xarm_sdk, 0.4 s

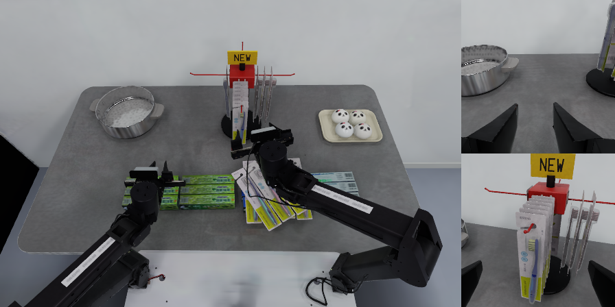R 352 -42 291, 95 25 -19, 25 -97 0, 92. L 285 241 203, 97 2 -24, 2 -100 -1, 30. Camera -153 3 918, 56 3 -83, 2 -100 -2
right.set_servo_cartesian([352.1, -41.6, 290.9, -179.3, -79.3, 14.1])
right.set_gripper_position(850)
left.set_servo_cartesian([284.8, 241.3, 202.7, -177.3, -76.1, -1.6])
left.set_gripper_position(277)

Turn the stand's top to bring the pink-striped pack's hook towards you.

right.set_servo_cartesian([354.8, -34.2, 290.8, -184.3, -78.5, 19.7])
left.set_servo_cartesian([260.3, 284.6, 205.3, -179.0, -72.7, -0.7])
left.set_gripper_position(274)
